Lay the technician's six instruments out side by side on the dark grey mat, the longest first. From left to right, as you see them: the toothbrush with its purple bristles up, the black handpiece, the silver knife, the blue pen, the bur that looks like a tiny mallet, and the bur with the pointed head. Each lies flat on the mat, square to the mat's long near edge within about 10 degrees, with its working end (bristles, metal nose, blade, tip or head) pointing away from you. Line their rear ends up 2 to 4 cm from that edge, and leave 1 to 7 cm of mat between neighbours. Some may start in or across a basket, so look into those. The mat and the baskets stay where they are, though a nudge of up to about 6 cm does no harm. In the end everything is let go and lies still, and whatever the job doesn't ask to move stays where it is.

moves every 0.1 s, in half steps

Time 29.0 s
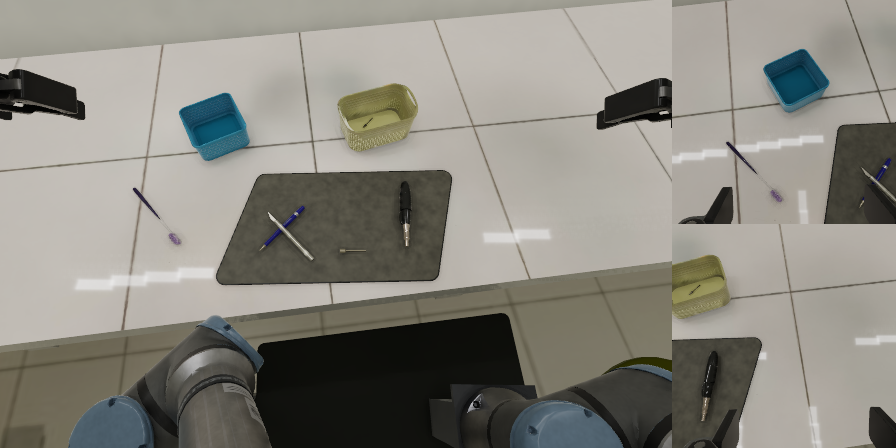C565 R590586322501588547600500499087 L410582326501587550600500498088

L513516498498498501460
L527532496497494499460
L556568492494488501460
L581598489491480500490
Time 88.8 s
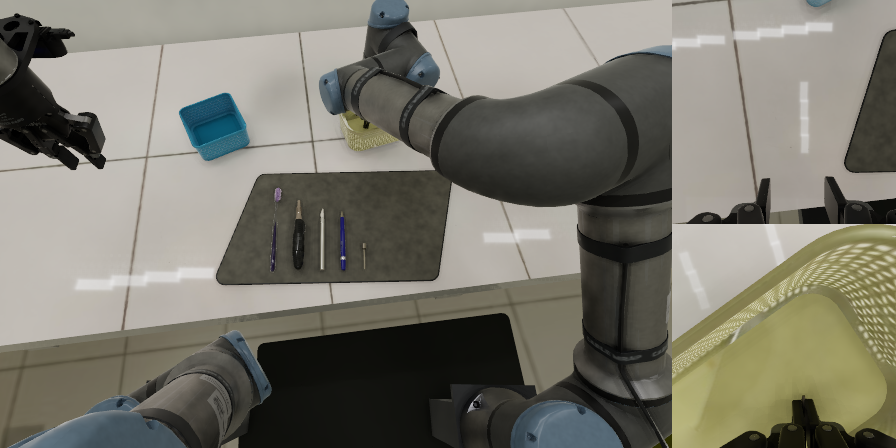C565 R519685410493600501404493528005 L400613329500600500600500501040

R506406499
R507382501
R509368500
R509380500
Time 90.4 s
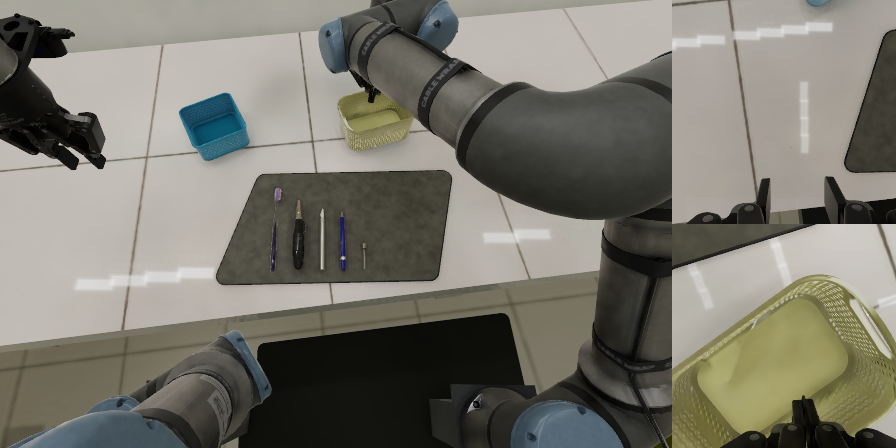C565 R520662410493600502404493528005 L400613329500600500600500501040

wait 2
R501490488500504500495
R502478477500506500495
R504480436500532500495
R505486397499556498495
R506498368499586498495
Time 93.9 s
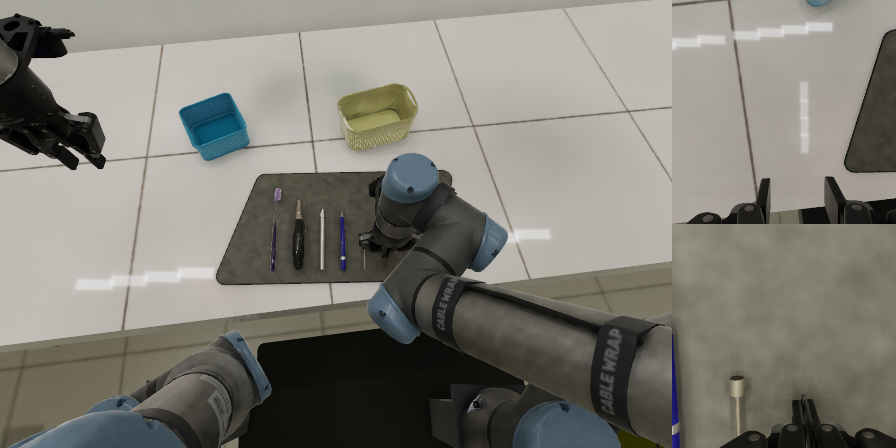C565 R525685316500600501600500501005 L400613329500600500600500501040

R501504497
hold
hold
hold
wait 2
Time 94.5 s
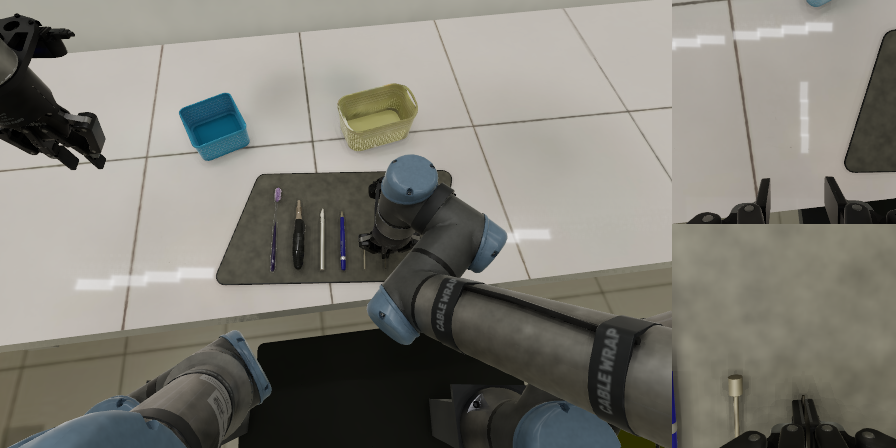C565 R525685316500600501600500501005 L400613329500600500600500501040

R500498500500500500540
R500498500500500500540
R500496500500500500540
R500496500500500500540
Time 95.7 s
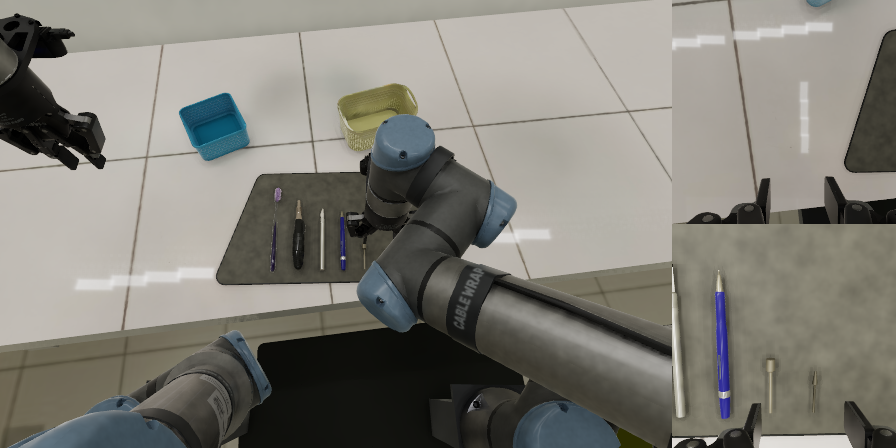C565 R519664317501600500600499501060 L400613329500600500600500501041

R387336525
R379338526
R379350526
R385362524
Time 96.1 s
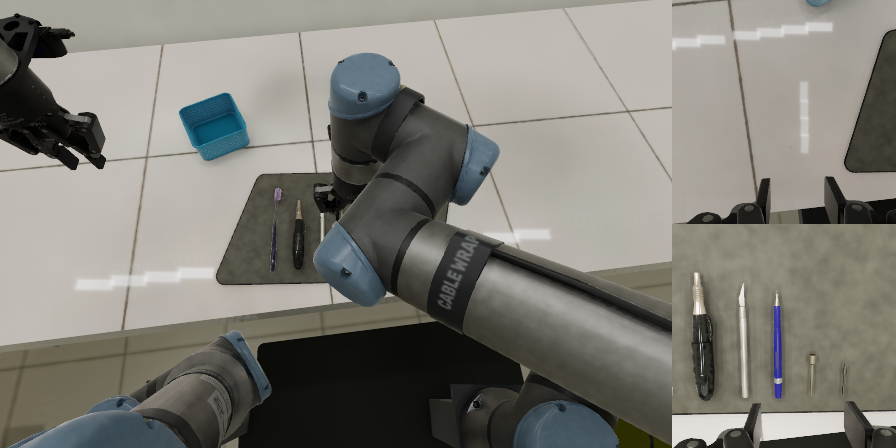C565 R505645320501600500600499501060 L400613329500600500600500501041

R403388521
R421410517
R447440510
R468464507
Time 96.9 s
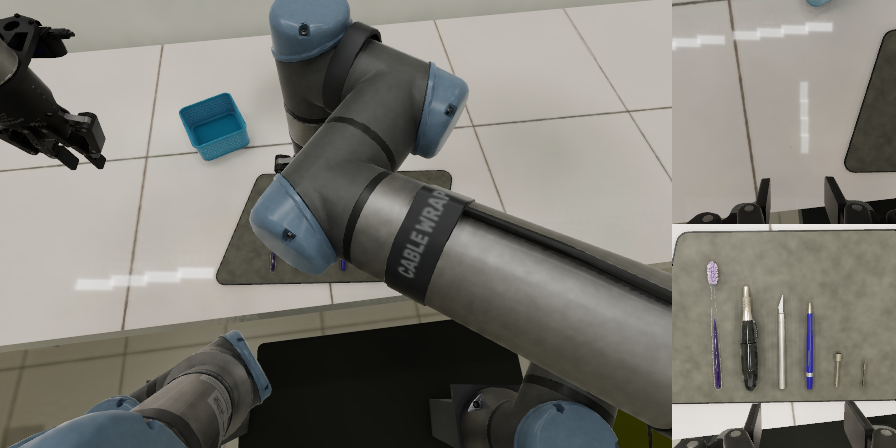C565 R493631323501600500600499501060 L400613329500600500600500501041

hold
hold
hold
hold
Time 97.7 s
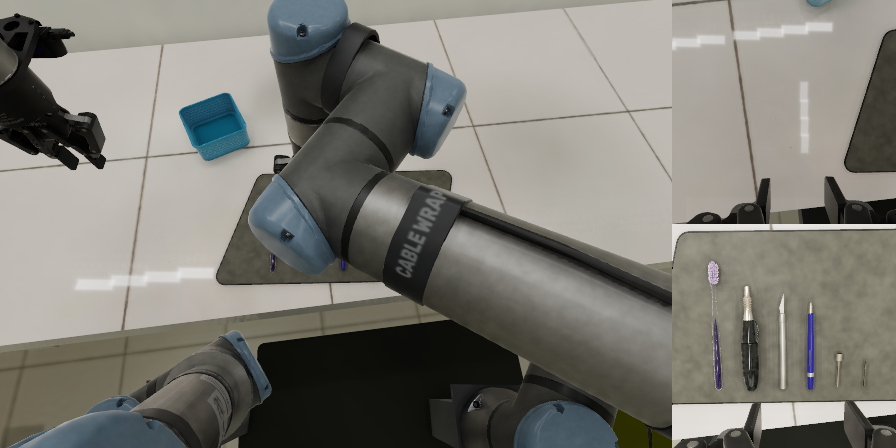C565 R493631323501600500600499501060 L400613329500600500600500501041

hold
hold
hold
hold
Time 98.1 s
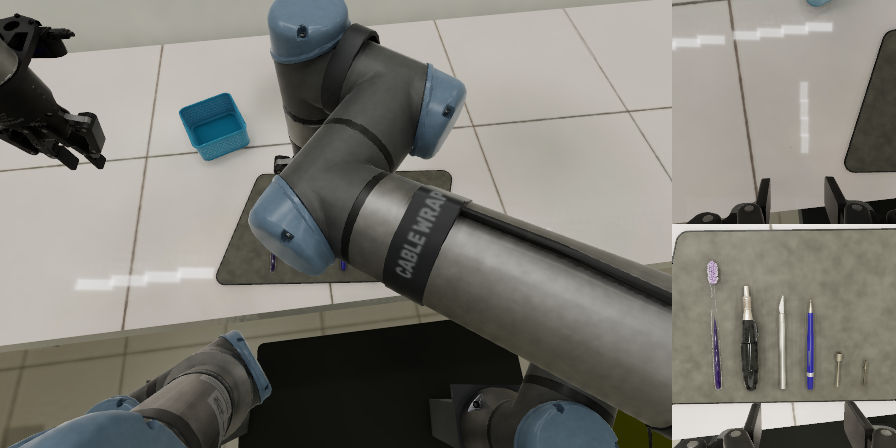C565 R493632323501600500600499501060 L400613329500600500600500501041

done
